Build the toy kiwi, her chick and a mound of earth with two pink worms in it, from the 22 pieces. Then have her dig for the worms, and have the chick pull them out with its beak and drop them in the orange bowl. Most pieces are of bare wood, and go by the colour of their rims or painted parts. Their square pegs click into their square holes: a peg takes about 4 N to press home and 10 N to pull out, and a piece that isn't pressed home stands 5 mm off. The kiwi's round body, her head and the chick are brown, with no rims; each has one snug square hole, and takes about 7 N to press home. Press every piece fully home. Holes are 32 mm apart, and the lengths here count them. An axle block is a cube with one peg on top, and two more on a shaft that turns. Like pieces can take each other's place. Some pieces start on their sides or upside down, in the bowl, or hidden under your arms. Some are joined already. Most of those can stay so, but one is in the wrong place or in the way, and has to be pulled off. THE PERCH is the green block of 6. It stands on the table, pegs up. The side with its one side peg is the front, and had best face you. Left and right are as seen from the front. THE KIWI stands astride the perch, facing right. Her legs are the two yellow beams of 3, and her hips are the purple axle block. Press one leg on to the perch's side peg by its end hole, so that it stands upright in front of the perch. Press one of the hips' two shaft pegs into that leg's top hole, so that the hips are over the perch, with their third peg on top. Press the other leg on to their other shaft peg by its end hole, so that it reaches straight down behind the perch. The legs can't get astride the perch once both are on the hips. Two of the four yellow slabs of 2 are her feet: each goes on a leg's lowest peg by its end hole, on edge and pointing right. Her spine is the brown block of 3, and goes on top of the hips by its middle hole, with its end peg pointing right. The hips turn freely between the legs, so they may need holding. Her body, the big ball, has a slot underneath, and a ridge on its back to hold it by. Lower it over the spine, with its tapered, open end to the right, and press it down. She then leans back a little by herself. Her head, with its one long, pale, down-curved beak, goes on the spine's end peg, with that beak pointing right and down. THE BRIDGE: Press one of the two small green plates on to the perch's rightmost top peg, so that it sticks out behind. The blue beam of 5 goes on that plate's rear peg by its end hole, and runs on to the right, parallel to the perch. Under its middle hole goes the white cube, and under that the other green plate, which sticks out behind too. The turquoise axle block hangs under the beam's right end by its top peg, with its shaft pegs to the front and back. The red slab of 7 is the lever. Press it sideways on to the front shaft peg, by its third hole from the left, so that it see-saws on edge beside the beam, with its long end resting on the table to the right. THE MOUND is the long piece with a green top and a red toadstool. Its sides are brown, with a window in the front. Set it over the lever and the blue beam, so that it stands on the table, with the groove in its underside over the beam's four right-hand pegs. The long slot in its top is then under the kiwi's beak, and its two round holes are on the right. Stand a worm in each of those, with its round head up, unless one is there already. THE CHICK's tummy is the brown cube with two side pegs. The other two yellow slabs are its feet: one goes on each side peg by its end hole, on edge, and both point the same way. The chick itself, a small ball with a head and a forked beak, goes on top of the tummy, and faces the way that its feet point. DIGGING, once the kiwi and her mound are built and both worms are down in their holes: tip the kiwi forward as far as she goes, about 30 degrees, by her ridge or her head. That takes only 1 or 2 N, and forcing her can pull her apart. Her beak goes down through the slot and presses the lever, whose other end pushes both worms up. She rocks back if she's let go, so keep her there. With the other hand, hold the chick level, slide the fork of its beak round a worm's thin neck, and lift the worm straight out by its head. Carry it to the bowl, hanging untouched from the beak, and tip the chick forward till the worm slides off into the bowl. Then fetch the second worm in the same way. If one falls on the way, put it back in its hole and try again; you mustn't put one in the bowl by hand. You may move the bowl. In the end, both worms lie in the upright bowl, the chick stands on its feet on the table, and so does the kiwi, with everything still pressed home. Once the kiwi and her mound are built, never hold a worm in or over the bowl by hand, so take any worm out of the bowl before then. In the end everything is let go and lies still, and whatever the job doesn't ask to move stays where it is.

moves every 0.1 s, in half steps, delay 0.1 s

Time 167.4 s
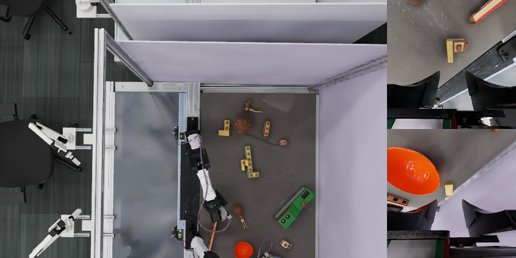C588 R564982058506599491565489425067 L514988159514597479426497433067

R482554496518498512500 L512530502506498494500
R486554496516498510500 L512530502506498494500
R488550498514498510500 L510530502506498494500
R490548500514498508500 L510530502504498494500
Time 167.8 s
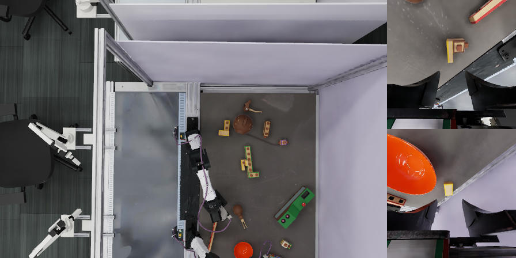C588 R562985055504600493565493425067 L514988159514597479426497433067

R490550502514498508500 L510530502504498494500
R490546504514500508500 L510530502504498494500
R488546504514500508500 L510530504506498494500
R488548506514500508500 L510530504506498494500
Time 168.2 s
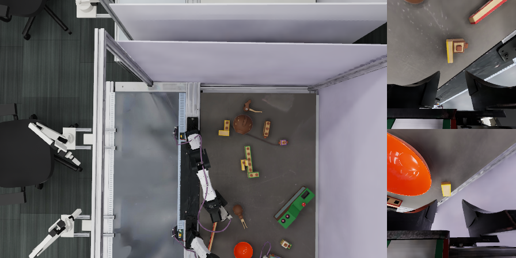C588 R562987053503600493566493425067 L514988159514597479426497433067

R488546506514500508500 L510526504506498494500
R488544510514500508500 L508522502504498494500
R486540514514498508500 L508522502504498494500
R486538516514498508500 L506522502504498496500
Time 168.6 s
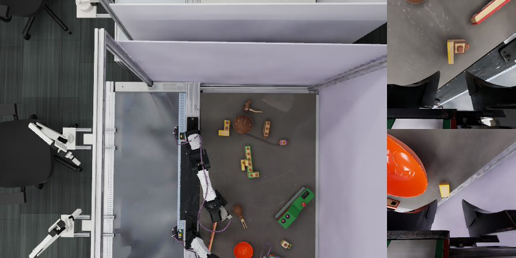C588 R562988051504600493566492425067 L514989159515597480426498433067

R486538516514500508500 L506522504504500496500
R484538518516500508500 L506522504
R484538518516500508500 L506522504504500496500
R482538518516500508500 L506520502
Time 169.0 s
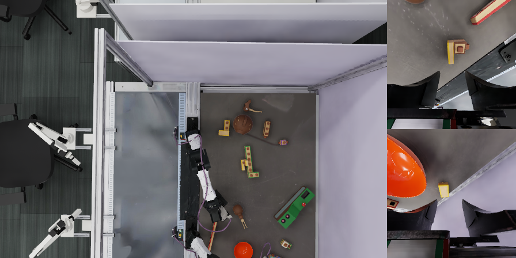C588 R563989051504600493566492425067 L514989159515597480426498433067

R482538518516500510500 L508518502
R484538520514500510500 L506518502
R484538520516500510500 L506520504
R484538520516500510500 L506518504
R484538520514500510500 L508518502
R484536520514500510500 L508518504
R484536520514500508500 L508518502
R484536520514500508500 L508518502
R484536520514500508500 L508518502
R482536520516500510500 L506518502
R482536522516500510500 L506518502
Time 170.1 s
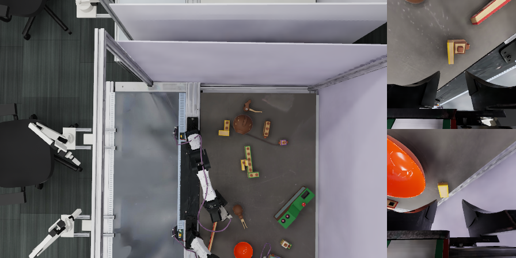C588 R563989051504600493566492425067 L514989159515597480426498433067

R482534520514500510500 L506518504
R482530518512502510500 L506516504
R480528518512502510500 L506516504
R480528518512502510500 L506514504
